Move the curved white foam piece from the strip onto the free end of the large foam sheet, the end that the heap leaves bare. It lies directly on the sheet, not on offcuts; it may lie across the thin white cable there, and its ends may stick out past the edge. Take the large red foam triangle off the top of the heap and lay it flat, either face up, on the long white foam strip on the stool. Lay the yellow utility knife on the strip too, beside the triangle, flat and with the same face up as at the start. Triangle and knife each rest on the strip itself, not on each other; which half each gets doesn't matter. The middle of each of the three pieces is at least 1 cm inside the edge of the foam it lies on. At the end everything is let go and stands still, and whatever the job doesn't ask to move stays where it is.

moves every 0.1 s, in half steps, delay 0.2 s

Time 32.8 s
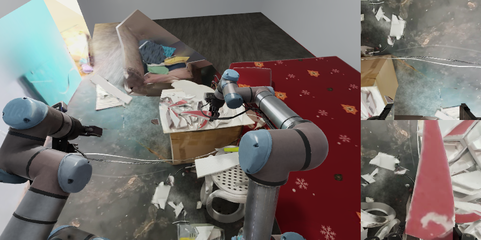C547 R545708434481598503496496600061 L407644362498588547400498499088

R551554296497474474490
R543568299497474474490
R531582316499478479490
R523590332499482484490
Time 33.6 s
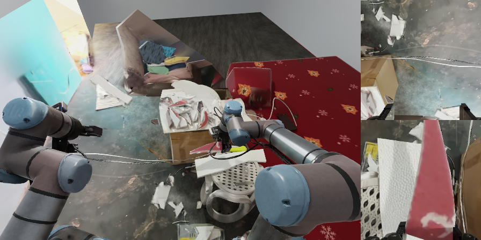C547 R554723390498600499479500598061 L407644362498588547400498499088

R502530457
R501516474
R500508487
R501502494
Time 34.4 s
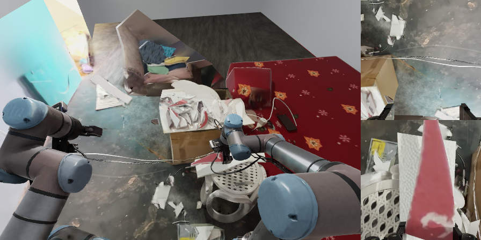C547 R555729381499600499477500597061 L407644362498588547400498499088

R499506502
R499516502
R497532501
R498548499
R498552499
R498552499
R498544499
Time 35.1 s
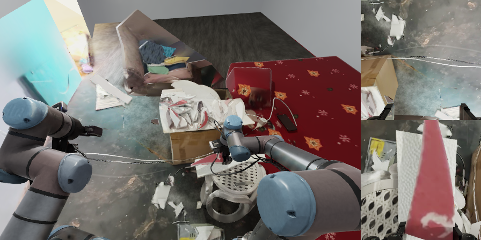C547 R555733381498600500477500597061 L407644362498588547400498499088

R498536499
R498526499
R499516497
R499510497
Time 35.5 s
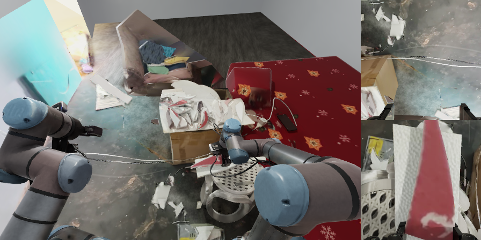C547 R554738381498600500477500597061 L407644362498588547400498499088

R499506497
R498504499
R500504500
hold
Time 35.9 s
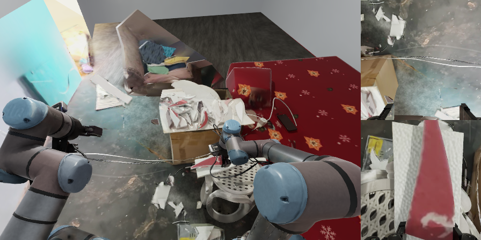C547 R554739381498600500477500597061 L407644362498588547400498499088

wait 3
R500502500498498499518
R500500500498498499518
R500498500500498500518
R499498502500500500518
R499488502500500500517
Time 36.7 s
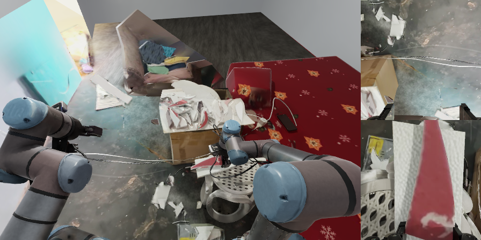C547 R555739381499600499477501597061 L407644362498588547400498499088

R499480502
R499454502
R500430504
R520420533500508500500
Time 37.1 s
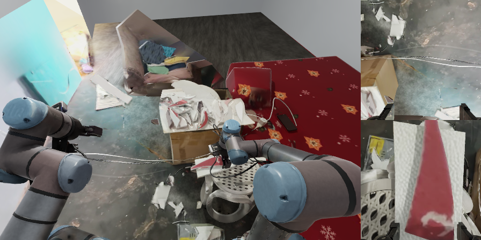C547 R555738381499600499477501597079 L407644362498588547400498499088

R537416562501516498500
R559438596501524498500
R573460618502528496500
R575482619501528498500
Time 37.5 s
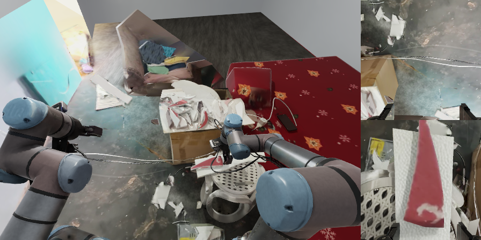C547 R557729386499600499480501598078 L407644362498588547400498499088

R571496613501524498500
R557500591501518498500
R545502569501512498500
R530502545500506500500
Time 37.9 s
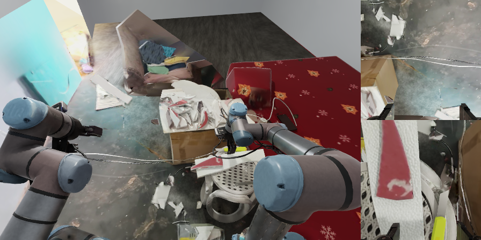C547 R565727399500600499491501600078 L407644362498588547400498499088

R519500526
R510500516
R506498507
R502498505
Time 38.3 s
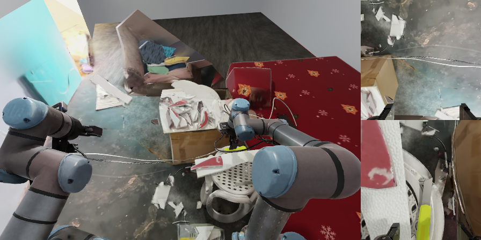C547 R569727404500600499494501600078 L407644362498588547400498499088

hold
hold
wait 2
R500506500500502500460
R499514497500502500460
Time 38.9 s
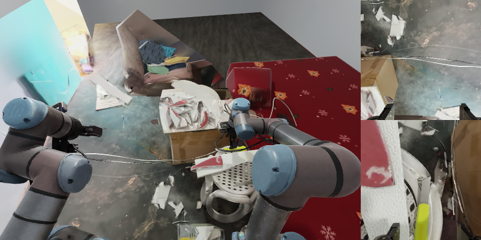C547 R569727405500600499494501600078 L407644362498588547400498499088

R498532495500506500460
R495550491500508500490
R495562491500508500468
R495566491500508500484
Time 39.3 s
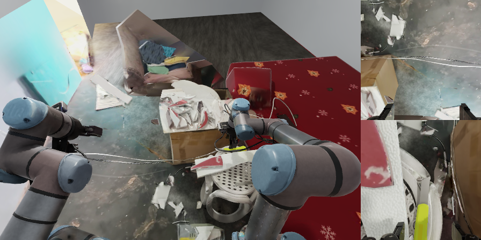C547 R569729405500600500495500600050 L407644362498588547400498499088

R494562493500506500500
R496554494
R495546496
R497538496
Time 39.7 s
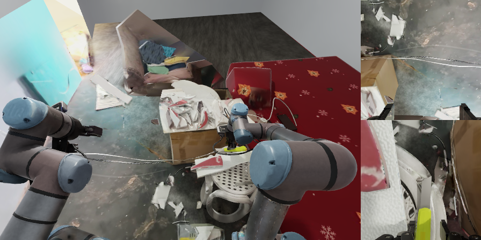C547 R569737404500600500498500600034 L407644362498588547400498499088

R497530496
R497524496
R497516496
R497510496
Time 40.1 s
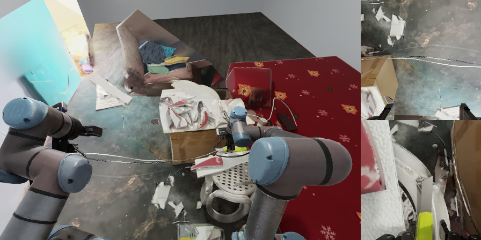C547 R569741404500600500499500600034 L407644362498588547400498499088

R497506496
R497504496
hold
hold
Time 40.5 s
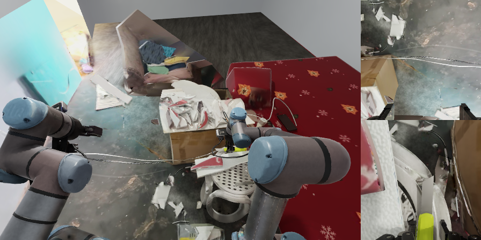C547 R568742404500600500499500600034 L407644362498588547400498499088

hold
hold
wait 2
R502498501500500500466
R501498503500500500466
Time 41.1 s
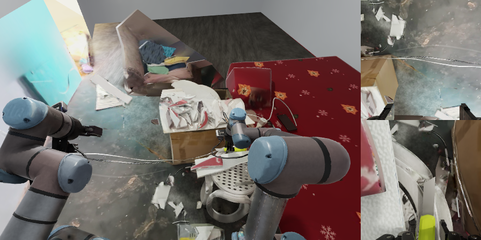C547 R568742404500600499499501600034 L407644362498588547400498499088

R501498503500500500466
hold
R501490503500500500476
R501484503500500500476
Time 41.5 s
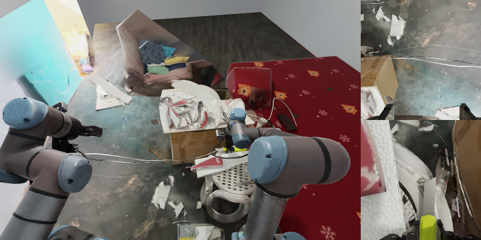C547 R568742404500600499499501600025 L407644362498588547400498499088

R501464503500500500476
R501444503
R516426485503494499490
R528414469503490499490
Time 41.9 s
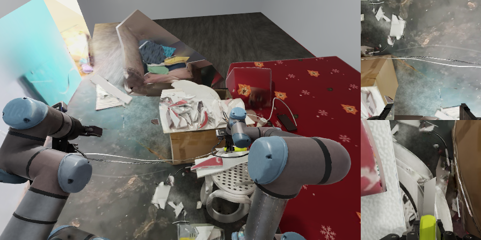C547 R568740404500600499499501600025 L407644362498588547400498499088

R547430442502482501490
R562450419500478500490
R565476413500478500490
R562496414500480500490
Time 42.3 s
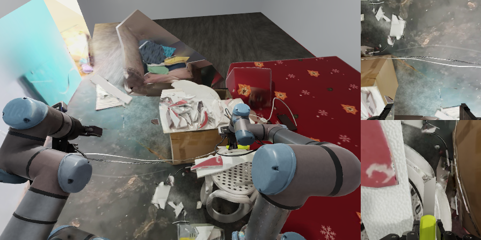C547 R572731399500600500494500600025 L407644362498588547400498499088

R548510434500486500490
R535518454500490500490
R522516473
R512512484
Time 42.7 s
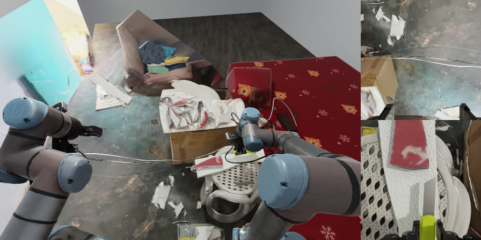C547 R578731390500600499486501599025 L407644362498588547400498499088

R508506493
R504502495
hold
hold
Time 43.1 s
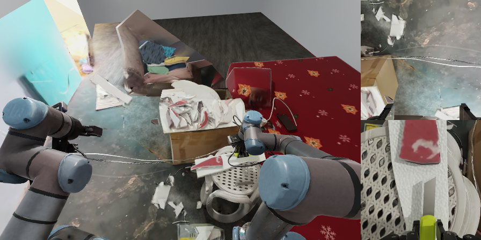C547 R580733388500600499485501599025 L407644362498588547400498499088

hold
R504506500
R504514500
R504524502
R504532502
R502532501
R502530501
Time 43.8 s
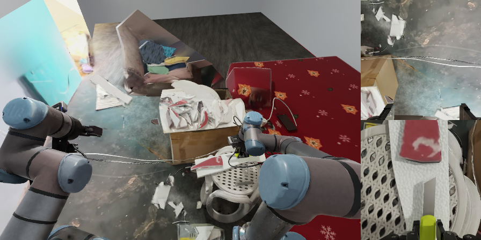C547 R580734388500600500485500599025 L407644362498588547400498499088

R503522499
R503516499
R501510498
R500506500
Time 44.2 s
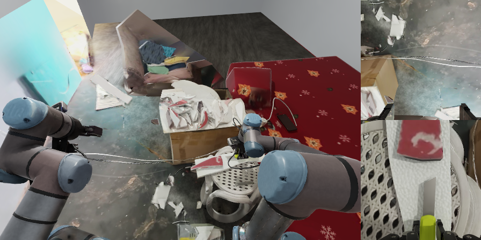C547 R580737388500600500485500599025 L407644362498588547400498499088

hold
hold
hold
R500502500500498500540
R500500500500498500540
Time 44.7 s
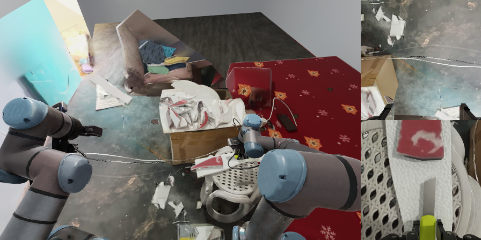C547 R580738388500600500485500599025 L407644362498588547400498499088

R500500500500498500540
R500500500500498500540
R500490500500500500540
R500480500500500500540
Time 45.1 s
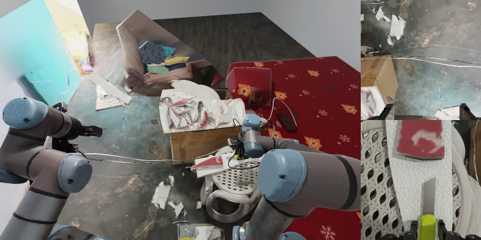C547 R580738388500600500484500599047 L407644362498588547400498499088

R500454500500500500525
R500430500500500500524
R500394500500500500520
R500366500500500500507
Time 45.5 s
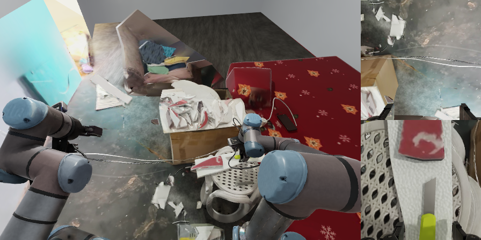C547 R580735388500600499484501599081 L407644362498588547400498499088

R500334500
R500310500
R500304500
R500304500
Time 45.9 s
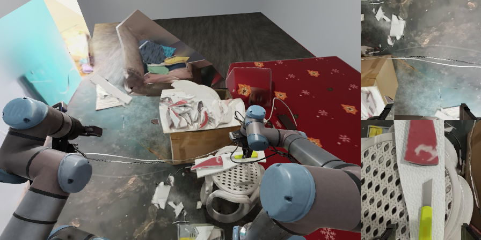C547 R580719388500600499484501599088 L407644362498588547400498499088

R501324498
R499346497
R499380497
R499410497
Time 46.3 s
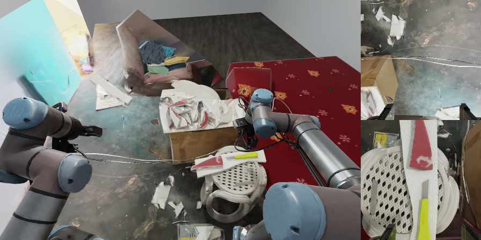C547 R580697388500600499484501599088 L407644362498588547400498499088

R501440498
R500464500
R500480500
R500488500
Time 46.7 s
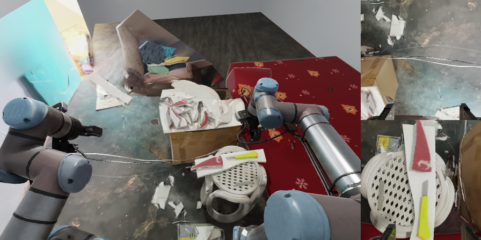C547 R580687388500600499484501599088 L407644362498588547400498499088

R500492500
R500494500
R500496500
hold
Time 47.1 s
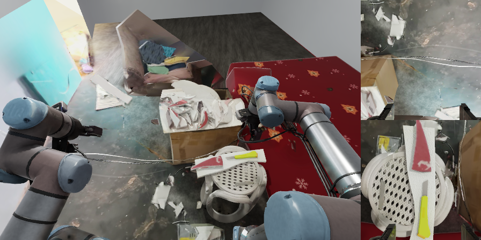C547 R580686388500600499484501599088 L407644362498588547400498499088

hold
hold
hold
hold
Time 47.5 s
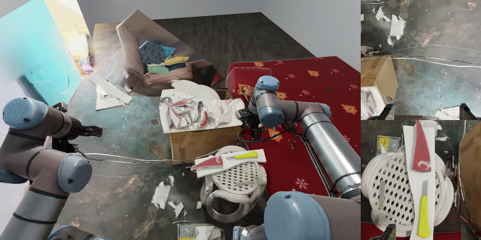C547 R580686388500600499484501599088 L407644362498588547400498499088

hold
hold
hold
hold
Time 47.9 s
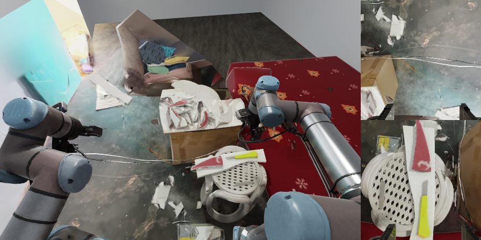C547 R580686388500600499484501599088 L407644362498588547400498499088

hold
hold
hold
hold
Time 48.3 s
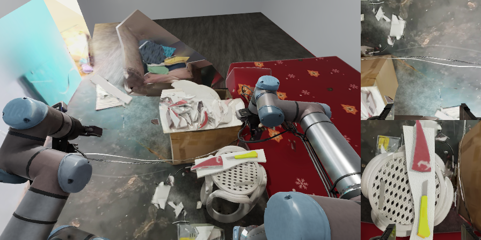C547 R580686388500600499484501599088 L407644362498588547400498499088

done
